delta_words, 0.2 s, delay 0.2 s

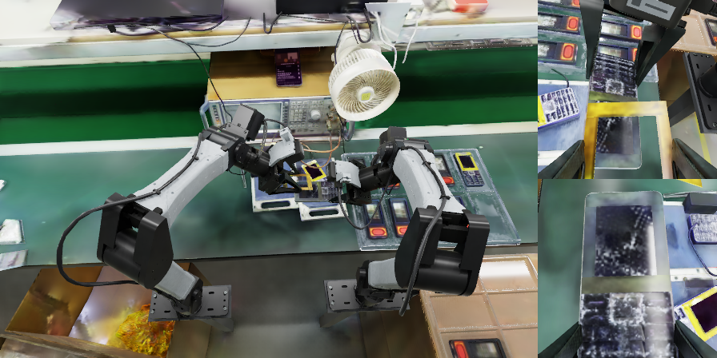R 156 691 375, -69 72 10, -1 -16 99, 54. L 53 630 371, 81 58 -9, 4 -20 -98, 53. Camera 842, -2 86 51, 100 2 0

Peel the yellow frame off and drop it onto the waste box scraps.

R right 13 cw 2 close 41 L left 52 down 7 away 5 tipaway 1 ccw 6 tipleft 4 close 2
